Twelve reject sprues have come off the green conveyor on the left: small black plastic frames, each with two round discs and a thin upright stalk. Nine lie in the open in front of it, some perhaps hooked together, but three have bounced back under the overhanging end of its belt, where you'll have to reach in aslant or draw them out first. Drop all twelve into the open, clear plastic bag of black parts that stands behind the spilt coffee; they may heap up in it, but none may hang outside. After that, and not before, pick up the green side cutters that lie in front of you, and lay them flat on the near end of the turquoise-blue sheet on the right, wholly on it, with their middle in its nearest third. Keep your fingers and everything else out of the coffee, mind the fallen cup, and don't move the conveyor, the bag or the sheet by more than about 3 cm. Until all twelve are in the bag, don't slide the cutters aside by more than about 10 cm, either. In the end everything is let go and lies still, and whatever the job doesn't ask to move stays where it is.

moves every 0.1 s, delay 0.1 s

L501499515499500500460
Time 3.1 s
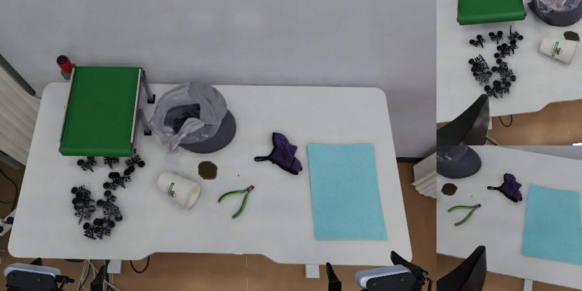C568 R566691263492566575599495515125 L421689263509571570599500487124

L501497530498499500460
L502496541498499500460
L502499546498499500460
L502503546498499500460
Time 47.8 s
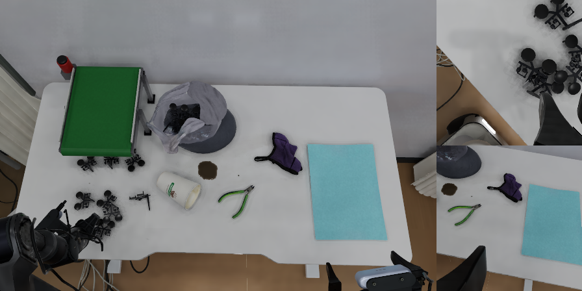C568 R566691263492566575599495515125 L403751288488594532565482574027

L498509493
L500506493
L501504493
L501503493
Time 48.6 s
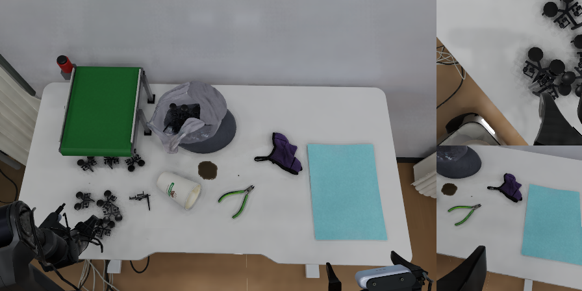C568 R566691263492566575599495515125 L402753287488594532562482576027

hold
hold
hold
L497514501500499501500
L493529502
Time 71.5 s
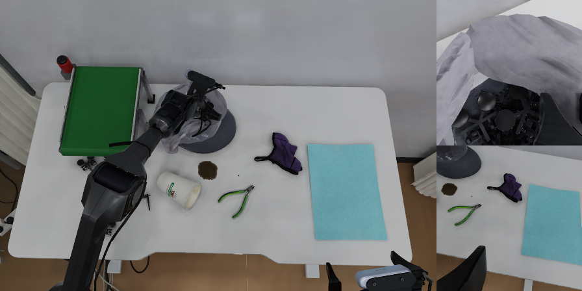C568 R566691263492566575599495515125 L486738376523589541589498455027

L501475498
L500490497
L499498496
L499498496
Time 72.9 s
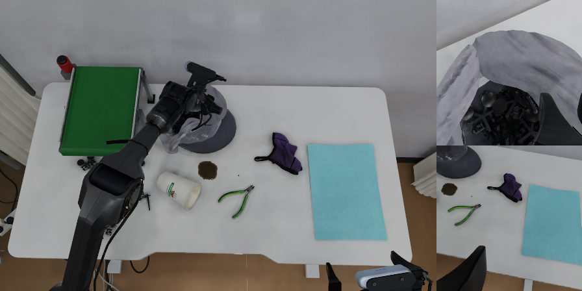C568 R566691263492566575599495515125 L486730375523589540589498455029

L475497471499512509500
L472496472500513509500
L470497473500513509500
L469498473500513509500
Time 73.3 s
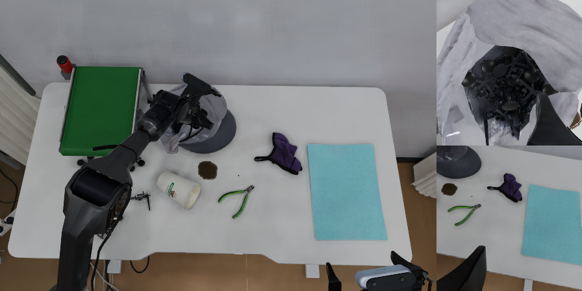C568 R566691263492566575599495515125 L479729363519592533583503444033

L469500473499513509500
L468502473499514508500
L468503473499514508500
L468504473498513508500
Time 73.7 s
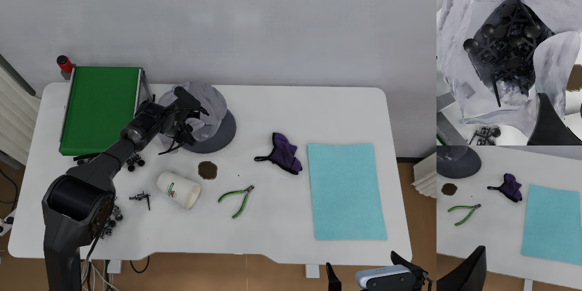C568 R566691263492566575599495515125 L469728352515595527573508432033

L469505472498513507500
L470506472498513507500
L469509473498513507500
L469511473497512507500
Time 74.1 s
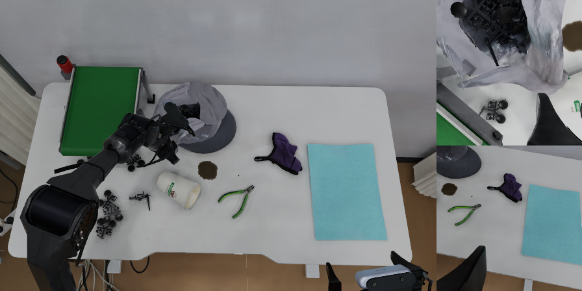C568 R566691263492566575599495515125 L459729342511597521561510422033

L469512473497512506500
L469514473496512506500
L470517474496512506500
L471518474496512505500
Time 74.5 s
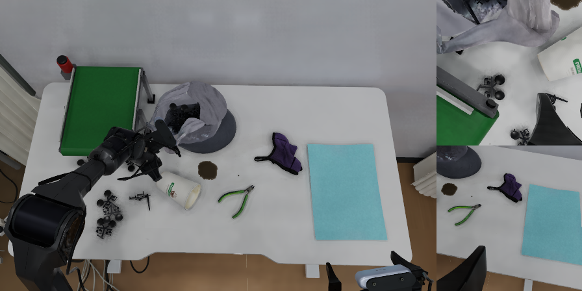C568 R566691263492566575599495515125 L450733331507599515550509414033

L472523476496512505500
L474527478496512504500
L477527481496511504500
L483521487497509503500
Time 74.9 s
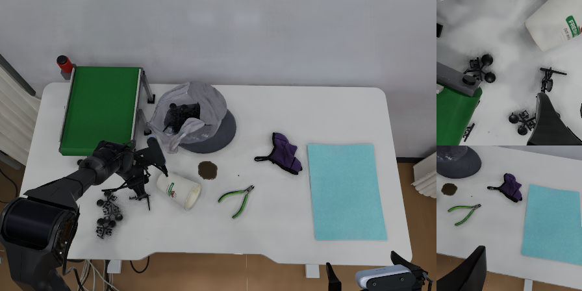C568 R566691263492566575599495515125 L441739323504600509539506408033

L488523491498506502500
L491524495499504501500
L492525496499503501500
L493523496498503501500
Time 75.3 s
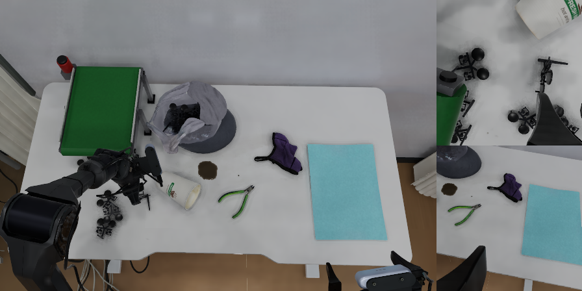C568 R566691263492566575599495515125 L438745320503600507533505406033

L494519496
L494517496
L495515497
L495515497
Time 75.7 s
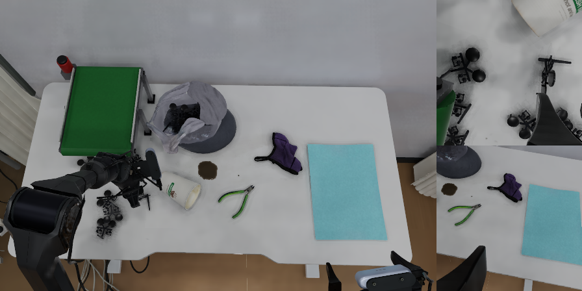C568 R566691263492566575599495515125 L437749319503600506531505405033

L495515496
L495514496499501501500
L495511496
L496509497
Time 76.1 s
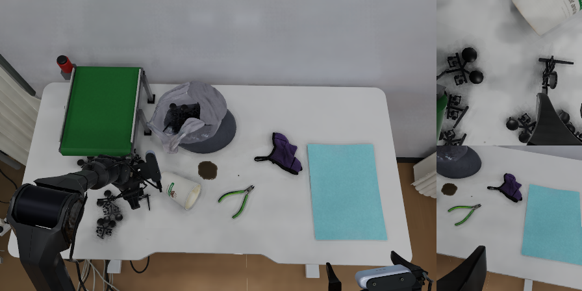C568 R566691263492566575599495515125 L437752319503600506531505405033

L496507498
L496507498
L496506498
L496506498
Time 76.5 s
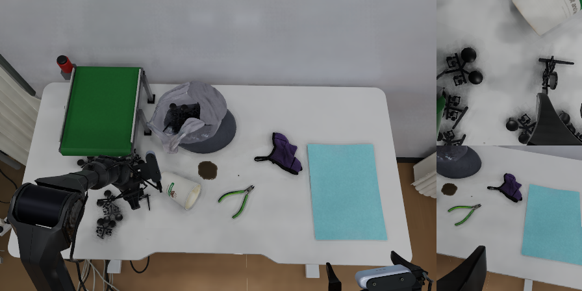C568 R566691263492566575599495515125 L437753319503600506531505405033

L496505498
L497503498
L498502499
hold
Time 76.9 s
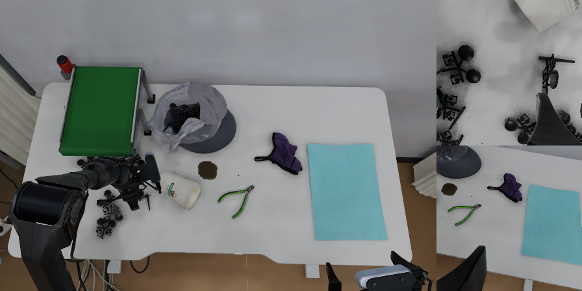C568 R566691263492566575599495515125 L436754318502600505531504405033

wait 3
L501503500
L501506500
L501508500
L502508500
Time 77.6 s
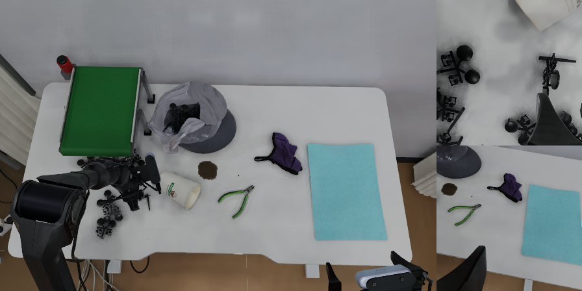C568 R566691263492566575599495515125 L436755318502600505531504405033

L502508500499501500500
L502508500
L502509501
L503508503
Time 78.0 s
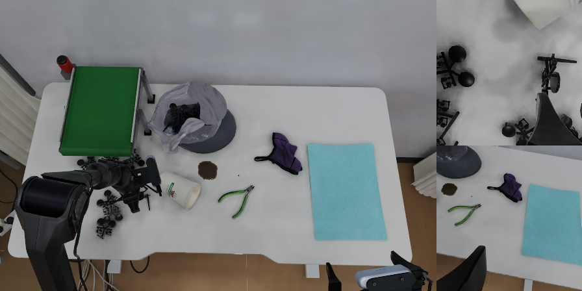C568 R566691263492566575599495515125 L435758317502600503530502405033

L503507504
L503507505
L503507505
L503507505
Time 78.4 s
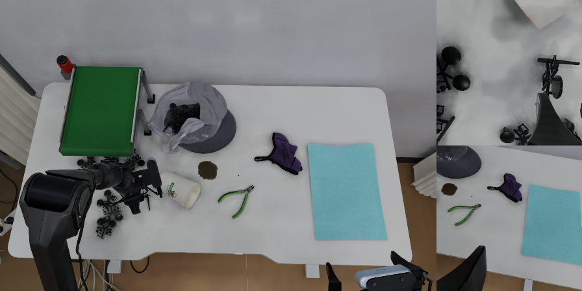C568 R566691263492566575599495515125 L435762317502600503530502405033

L503507506
L504507507
L504507507
L504505507
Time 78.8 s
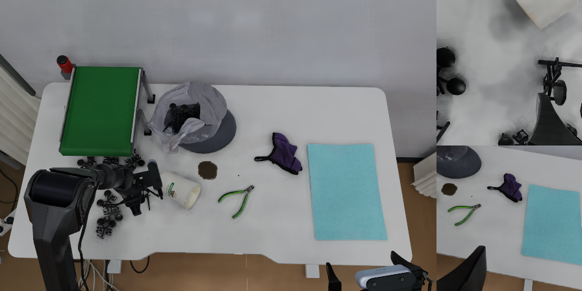C568 R566691263492566575599495515125 L435765317501600502530502405033

L504505507
L504505508
L504504508
L504502507
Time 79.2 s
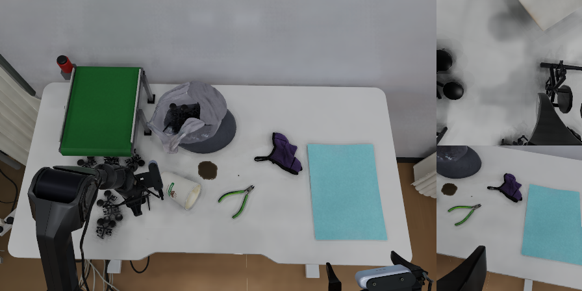C568 R566691263492566575599495515125 L435767317501600502530502405033

L504500507
L503499506
L503498506
L503498506
L503498506
L503498505
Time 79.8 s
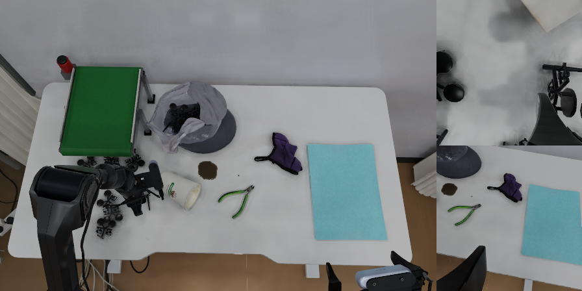C568 R566691263492566575599495515125 L435768317502600503530502405033

L503499503
L502499502
hold
hold
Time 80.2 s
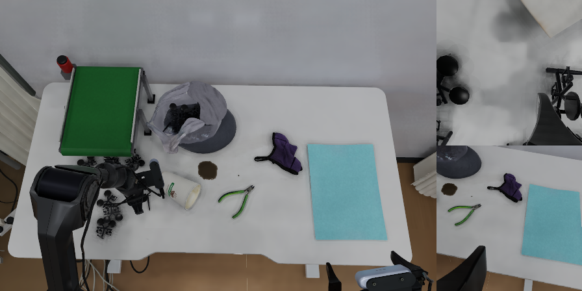C568 R566691263492566575599495515125 L436767318502600504530503405033

hold
hold
L500500499500500500467
L500500499500500500467
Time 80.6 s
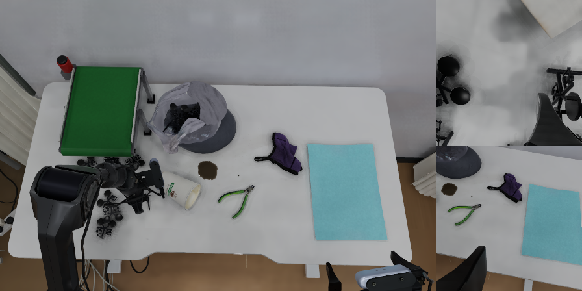C568 R566691263492566575599495515125 L436767319502600504529503405026

L500500499500500500482
L500500499500500500491
L500500499500500500491
L500500499500500500491
L500489499500499500491
L500478499
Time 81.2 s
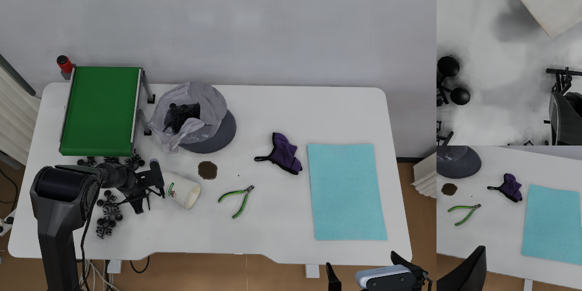C568 R566691263492566575599495515125 L436767319502600504529504404010

L500459498
L499446495
L498460493
L498480492497499501491
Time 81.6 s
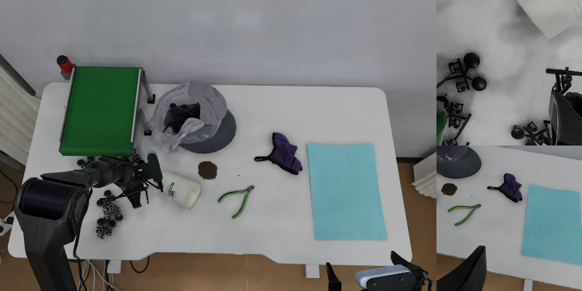C568 R566691263492566575599495515125 L437754321503600507530506405010

L498495493498499501491
L498499494
L498499495
L498499496
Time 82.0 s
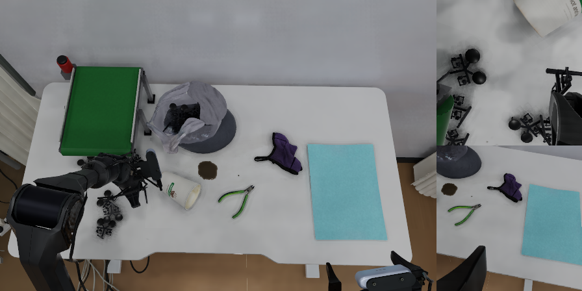C568 R566691263492566575599495515125 L437751320503600506531505405010

L498499497
L499500497
L499500498
hold
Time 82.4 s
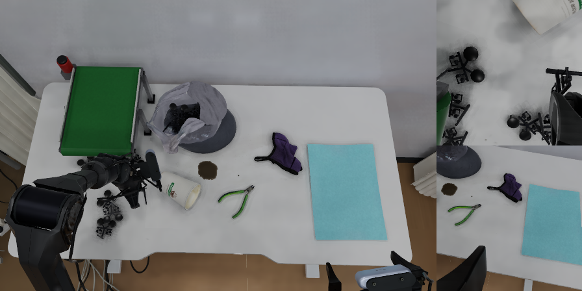C568 R566691263492566575599495515125 L437751319502600505531505405010

hold
hold
L506481507502499500491
L511462514504499499491
L518451524505499498491
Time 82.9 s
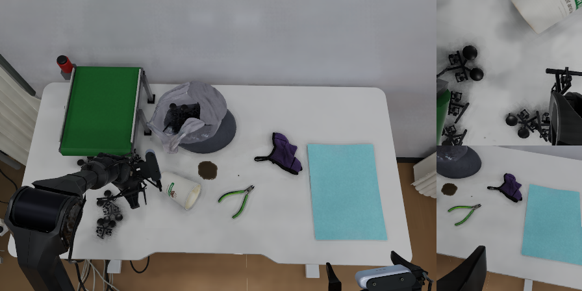C568 R566691263492566575599495515125 L437748319502600505531505405010

L523449532507499497491
L528453536506499497491
L530457538506499496491
L530464536506499496491
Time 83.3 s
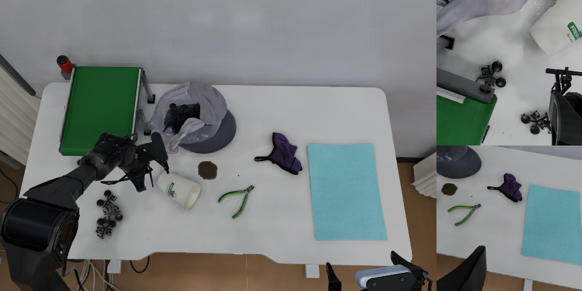C568 R566691263492566575599495515125 L445732329504599512532510406010

L528471534505499497491
L525479530503499497491
L525484530503499497491
L526486532503499497491
